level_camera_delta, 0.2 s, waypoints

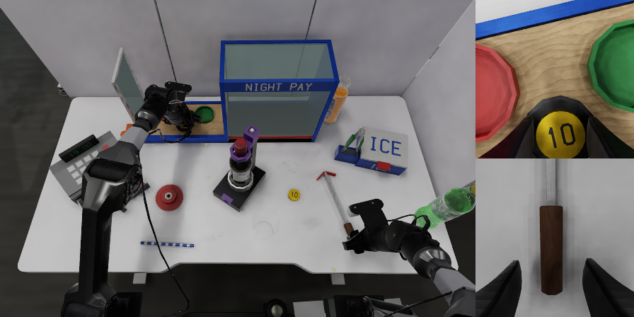R 315 806 185, -7 97 23, 97 1 24, 46. L -185 808 563, 8 94 32, 97 0 -22, 39. Camera 855, -1 88 47, 100 1 0

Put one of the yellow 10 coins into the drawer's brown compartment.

R500500500500500500499 L500499501501500500499
